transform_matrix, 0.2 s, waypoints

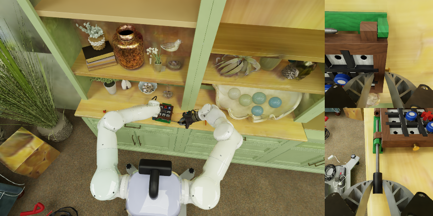R 535 -134 35, 9 63 -77, 99 -15 -1, 13. L 625 47 47, 49 -7 -87, 14 99 0, 16. Camera -100 -33 1222, 54 3 -84, 7 -100 1
right matrix: 0.117 0.989 0.091 0.535 0.759 -0.148 0.634 -0.134 0.640 -0.005 -0.768 0.035; gripper: 0.013
left matrix: -0.860 0.136 0.491 0.625 0.116 0.991 -0.071 0.047 -0.496 -0.004 -0.868 0.047; gripper: 0.016

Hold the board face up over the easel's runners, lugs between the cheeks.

right matrix: 0.115 0.989 0.090 0.536 0.758 -0.146 0.636 -0.126 0.642 -0.005 -0.766 0.036; gripper: 0.000
left gripper: 0.000
